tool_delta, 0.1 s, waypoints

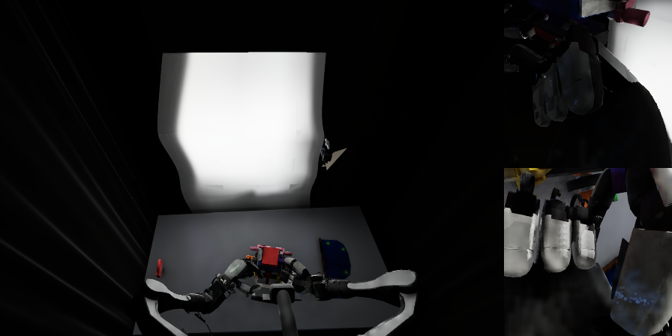R 140 1069 467, -35 0 94, 0 -100 0, 11, tips 31 93 73, 33 55 78, 25 75 10, 40 75 -2, 55 74 -17. L 18 1052 375, 94 -12 -32, 30 -18 94, 24, tips 35 -99 69, 35 -48 71, 16 -73 11, 31 -72 -3, 44 -72 -18. Camera 1193, -1 71 71, 100 2 0

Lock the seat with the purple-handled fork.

R504501502500499500489t500500500i500500500 L500499500500500500506t500501500i500499499r500500500
